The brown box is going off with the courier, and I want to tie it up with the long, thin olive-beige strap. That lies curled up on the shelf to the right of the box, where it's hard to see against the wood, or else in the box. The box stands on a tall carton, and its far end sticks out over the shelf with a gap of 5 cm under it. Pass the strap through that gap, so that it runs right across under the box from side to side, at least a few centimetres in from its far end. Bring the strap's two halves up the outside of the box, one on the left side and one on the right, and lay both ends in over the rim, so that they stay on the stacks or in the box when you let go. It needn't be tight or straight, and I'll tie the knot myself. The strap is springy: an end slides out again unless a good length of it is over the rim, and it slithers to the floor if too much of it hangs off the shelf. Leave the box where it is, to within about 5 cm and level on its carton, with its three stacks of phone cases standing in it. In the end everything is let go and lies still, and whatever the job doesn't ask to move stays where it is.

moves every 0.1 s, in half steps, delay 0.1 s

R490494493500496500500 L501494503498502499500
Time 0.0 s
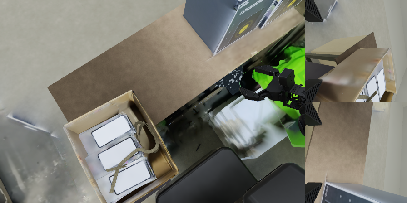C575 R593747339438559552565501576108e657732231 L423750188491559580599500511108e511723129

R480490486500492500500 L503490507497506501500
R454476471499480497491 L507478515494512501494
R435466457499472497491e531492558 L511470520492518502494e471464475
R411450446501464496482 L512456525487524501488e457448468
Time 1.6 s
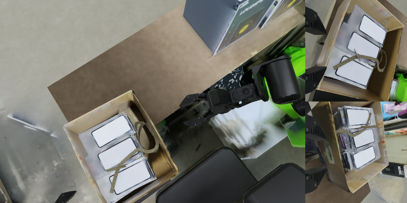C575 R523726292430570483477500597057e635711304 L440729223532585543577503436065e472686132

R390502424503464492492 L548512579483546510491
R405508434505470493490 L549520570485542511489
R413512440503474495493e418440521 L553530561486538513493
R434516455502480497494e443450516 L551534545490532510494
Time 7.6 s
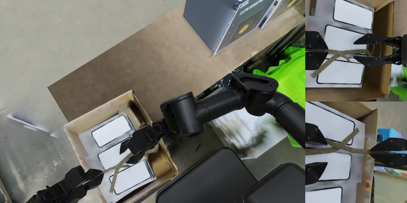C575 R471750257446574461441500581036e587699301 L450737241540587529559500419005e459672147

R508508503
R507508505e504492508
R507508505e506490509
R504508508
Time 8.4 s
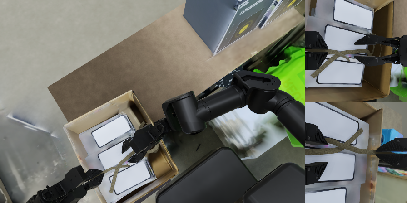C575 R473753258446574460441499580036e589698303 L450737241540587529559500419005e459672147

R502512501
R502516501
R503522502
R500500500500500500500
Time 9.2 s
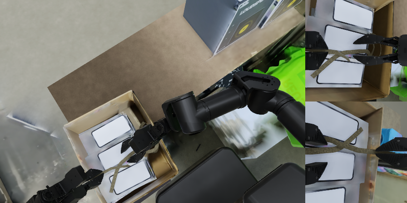C575 R472754258445573460440499580036e589699303 L450737241540587529559500419005e459672147

R500502500500500500464
R502504501500500500472
R501504503500500500490
R502504501
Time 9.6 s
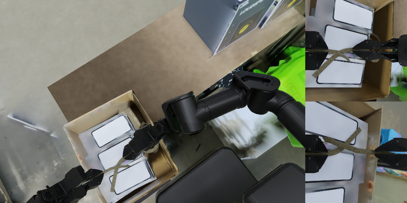C575 R472753257445573460440499580004e589699303 L450737241540587529559500419005e459672147

R502504501
R502504501
R502504501
R502504501
R502504501
R505498503
R507494507 L500498500
R519484515 L498496499
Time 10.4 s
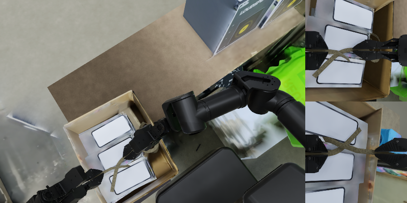C575 R472753258445573460440499580004e590699303 L450737241540587529559500419005e459672147

R524474521500502500496 L498496499
R534460531499504502496 L497494498
R540450537498504503496 L497492498
R549450548498506503496 L497490498
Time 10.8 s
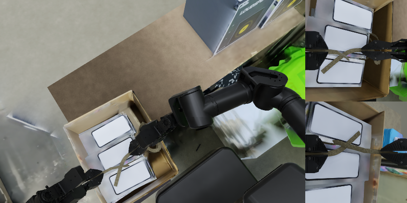C575 R479750263445574461442500581004e596698307 L450736241541587529559500419005e459672147

R557448551498508503496 L497490498500498500497
R556438553498512506496 L497484501503496499497
R554430552497514508496 L499478502504494498497
R546414549495516511496 L501470503506488495497
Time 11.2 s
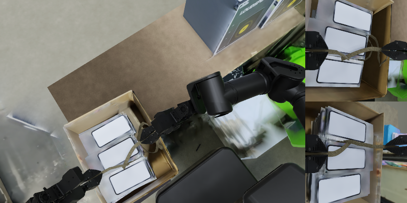C575 R490741273441572464448500585004e609695312 L450734241540586531561500420005e460673146

R541402550495518514496e560504508 L502464504507486493497
R538388548496520517496e552506502 L503456507507484493497
R535382544493522517496 L503452507508482491497
R535380548495522518496 L503448509510482492497
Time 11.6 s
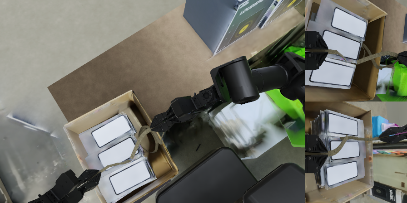C575 R500723282432566470460500591004e621695314 L450726242541582539569500428005e462675142

R535380551496522517496 L502448508510480492497
R540386554496522517496 L500438514510478492497
R542388558498522518496 L500430517513478492497
R550398568499524516496 L499418523515476493497
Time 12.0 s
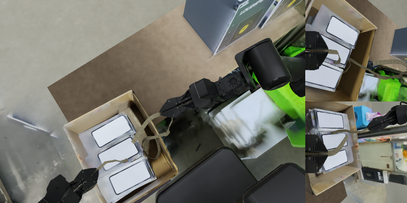C575 R507702292422558479474501597004e630692315 L450715244539577551579500439005e464678139

R554404569499522516496 L495412525515474493497
R558408574501522516496 L494402530516474494497
R561412576501524516496 L493396532516472494497
R563414578501524516496 L493398532515472496497
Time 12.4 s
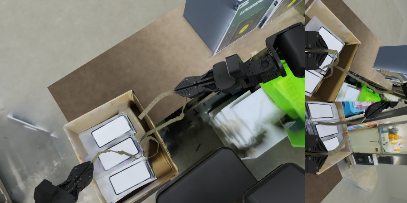C575 R519685306414551491490500599004e643686315 L449697250532568566590500456005e465678139

R566418577500522514496 L494400530515474496497
R570430578499520512496 L492414529514476497497
R574440580500520510496 L490426529511476498497
R580458582500520507496 L490446529508478498497
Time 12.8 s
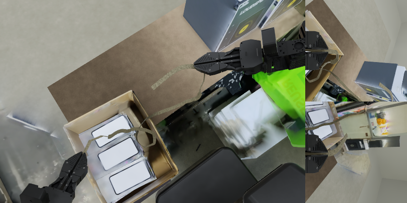C575 R532672322410544504505500600004e658681311 L448679256521560577596500474005e463674141

R583470584501520506496 L488456528507482500497
R588482587501518503496 L488470528506484499497
R591488587502518501496 L488476528506484499497
R592490588500518500496 L488480528503484499497
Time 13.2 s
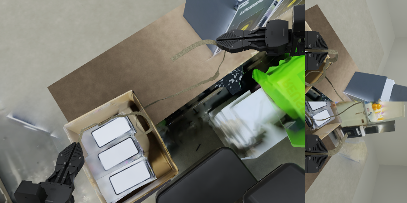C575 R549667339411542516517500598004e671678303 L447671262511556582599500487005e461669143

R590488584499516502496 L488482528503486499497
R587486582499516504496 L488482528503486499497
R585484578501516506496 L488484528503486499497
R571486563501514503496e521500480 L491488523503488499497
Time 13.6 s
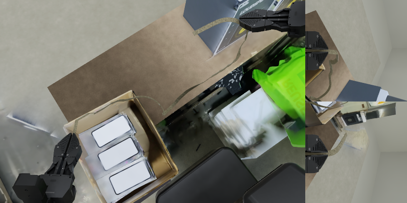C575 R567667356413542526529500596004e673682300 L445667268502554584600500497004e460666145

R559488553501510503496e524488483 L492492519503490499498
R540490537502508501496 L494496513500494500497
R526494525 L496496509500496500497
R512490511 L497500505
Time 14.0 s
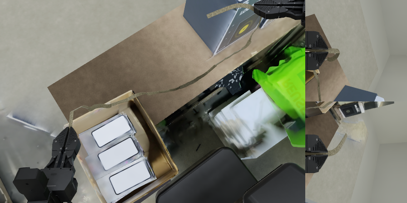C575 R578666366415542532535500594004e676682297 L444665271497553585600501503005e460663146

R505490503 L498502503
R499490497
R498490499
R498490499
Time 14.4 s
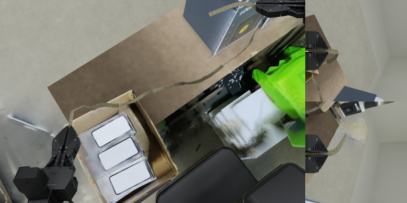C575 R579666367415542532536501593004e676682297 L443664272496552585600501504005e460663146

R498490499
R499494497
R499494497
hold
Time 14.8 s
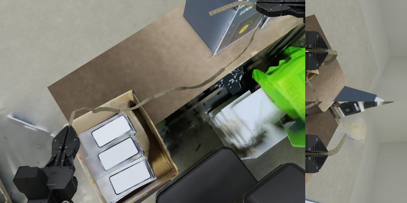C575 R579665367415541533536500593004e676682297 L443665272497553585600500504005e460663146

hold
hold
hold
hold
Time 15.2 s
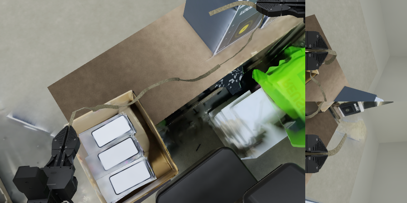C575 R579665367415541533536500593004e676682297 L443665272496553585600500504005e460663146

hold
hold
hold
hold
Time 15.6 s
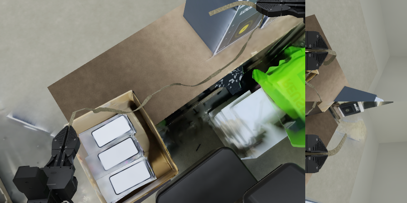C575 R579665367415541533536500593004e676682297 L443665272496553585600500504005e460663146

hold
hold
hold
hold
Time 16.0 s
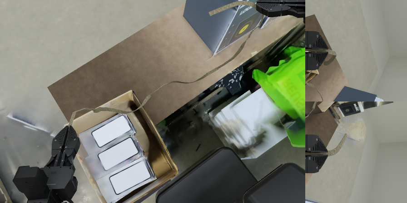C575 R579665367415541533536500593004e676682297 L443665272496553585600500504005e460663146

hold
hold
hold
hold
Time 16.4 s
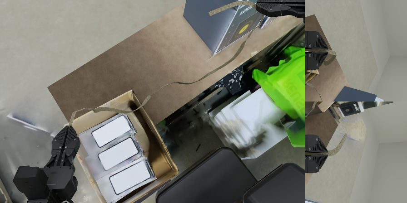C575 R579665367415541533536500593004e676682297 L443665272496553585600500504005e460663146

hold
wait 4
R494498505500502500496 L493498510
R486498513500504500496 L488498518
R475498526502510501496 L474498538500498500497
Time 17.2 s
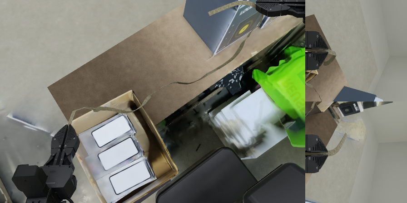C575 R578664367415541533536500593004e676681298 L442664273497552585600500504005e459661148

R463496535501512503496 L464496553
R447496546501516503496 L448496576498496499497
R439494550503518502496 L435494591
R464504538500514500496 L457500555
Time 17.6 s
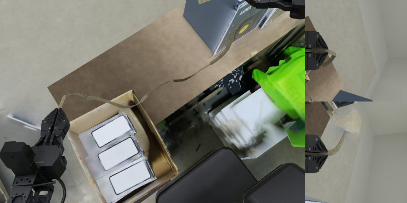C575 R568662374417537542545500589004e676675300 L435662286496552585600500505005e458653155

R485510543500516500496e488482514 L449500560498494499497
R472498537502512501496e454528539 L465496544
R440488541502514504496 L456498567
R426490551504518505496 L440504580498496499497
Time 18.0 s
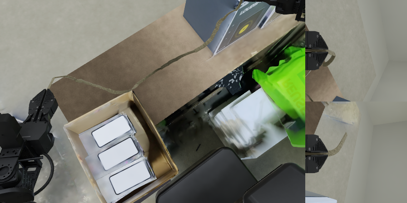C575 R562663383422537551554500584004e671671303 L426661298494552585600500507005e457645168

R422504550503518507496 L432516594497492501497
R437536542501514503496 L437542573496490499497
R447562534497512501496 L447558559496492499497
R463596525497510498496 L461584536494490498497
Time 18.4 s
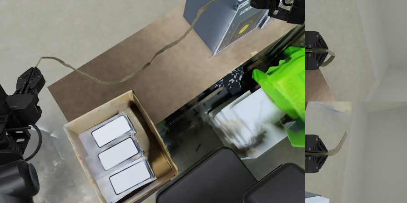C575 R549665392427533560564500577004e656680312 L415665315490553584599500512005e458641185

R470622516495506497496 L471602524494488498497
R480644508495504494496e493566483 L482616512494490498497
R482652505493502493496e490568479 L490622508494490498497
R485654497493500493496 L488624499492490497497
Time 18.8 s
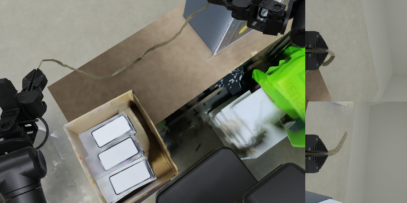C575 R543687396431535563567500574004e653690310 L409684319483556581598500520005e456648191

R492650497493500493496 L491622496492490497497
R497656491491500492496 L484616489494490498497
R499656487490498490496 L484616484495490497497
R502656482489496488496 L480614476495488497497
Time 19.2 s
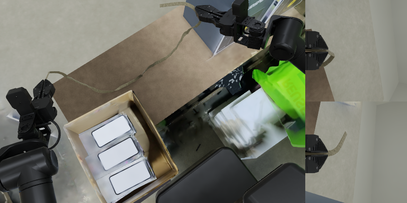C575 R541711395432539562567500574004e653698307 L406704319478559578596500527005e454655192

R507654483489496488496e490550472 L481614475492488497497
R508652481491496489496e489552470 L479612471494490498497
R510650478490496490496 L476608469495490497497
R516644477489494488496 L460604456494486498497
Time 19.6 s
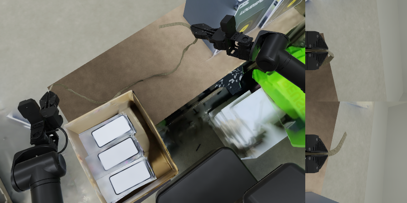C575 R542742392433548556564500577004e651708301 L401728314473562574594500535005e453664191

R519644472489492485496 L453594448496486499497
R525634471489492485496 L442584436497486498497
R530628467487490484496e491524484 L435580426497486498497
R542610468487488484496 L433574417498488499497
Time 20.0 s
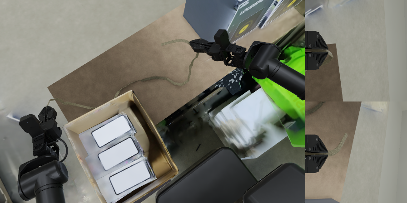C575 R545768387435558548559500581004e650712299 L391746303466564569590500544005e453672190

R552596468489490485496 L439576412498490499497
R566578475493494485496 L452586408497494501497
R570568473494494488496 L465592410497496501497
R577552476496496492496 L483604408
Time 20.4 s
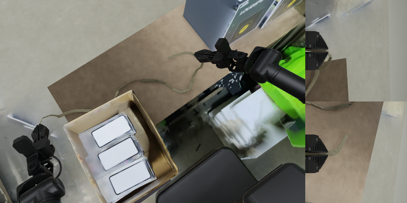C575 R554784381437567540554501584004e653713296 L380761287463564567587499549005e453679186

R585542479497498493496 L496610410497500498497
R586532484497498493496 L510610405495504497497
R584526490 L514606403494506498497
R582520498e538488480 L521594395494508498497
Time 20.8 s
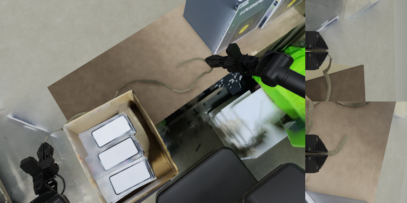C575 R569791377438569537552500586004e662710293 L380781270464565567588499548005e455689182

R582522501e534490479 L529588391492508497497
R580518511 L533572389492510497497
R576516516 L539560394491514496497
R562512519 L533546406492512497497
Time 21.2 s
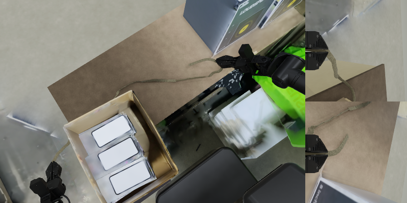C575 R583793378438570537551501586004e668707291 L386796249470568567591499541005e457695175

R552510516 L529536423492510497497
R538506512 L521524449494506498497
R529506508 L514514466
R517504504 L511508488
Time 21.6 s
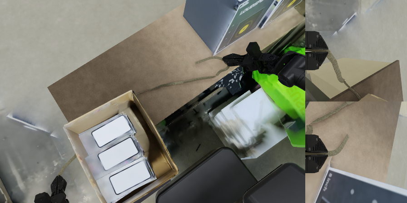C575 R590794381439570537552501586004e669706290 L390802236474572565593500537005e458696170

R511504502 L507506493
R506502502
R506502502
R506502502
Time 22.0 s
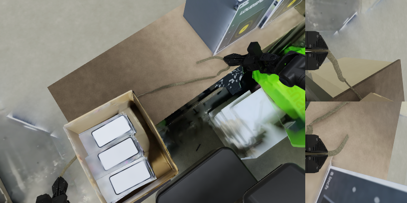C575 R592795381439570537552500586004e669706290 L391803235475572565593500536005e458697169

R506502502
R504502501
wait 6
R503500502
R508502506
